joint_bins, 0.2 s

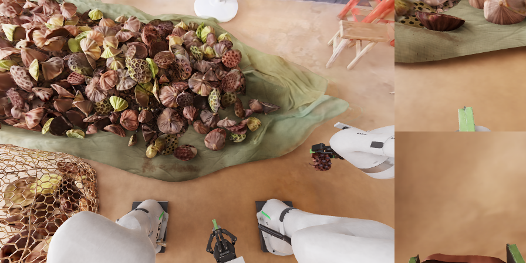R joints 7 1 -47 -160 2 161 -23, 285 -553 64, 0 0 -100, -32 -95 0, 80. L joints -24 -78 -110 -138 -27 103 -108, -8 2 103, 87 28 -40, 31 -95 0, 0. Camera 172 76 779, 32 0 -95, 0 -100 0

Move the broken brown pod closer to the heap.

129 122 128 125 116 127 133 115 128 128 128 128 128 128 128 1
